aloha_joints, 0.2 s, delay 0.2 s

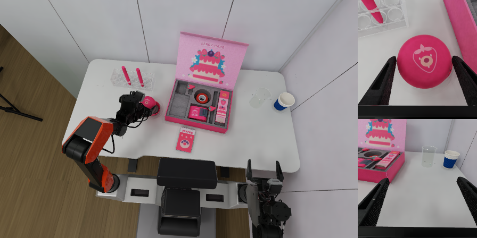R joints -1 -1 0 1 0 -4, 117 -332 149, 100 0 4, 0 -100 8, 100. L joints -19 105 -36 -34 -3 0, 380 192 72, 78 -29 -55, -35 -94 1, 82. Camera -35 13 907, 39 1 -92, 7 -100 2
[-0.331, 1.840, -0.627, -0.601, -0.049, -0.004, 0.81, -0.010, -0.025, -0.005, 0.021, -0.007, -0.071, 0.99]

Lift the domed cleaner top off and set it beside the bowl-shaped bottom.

[-0.197, 1.788, -0.570, -0.600, -0.066, 0.022, 0.70, -0.010, -0.025, -0.005, 0.021, -0.007, -0.071, 0.99]
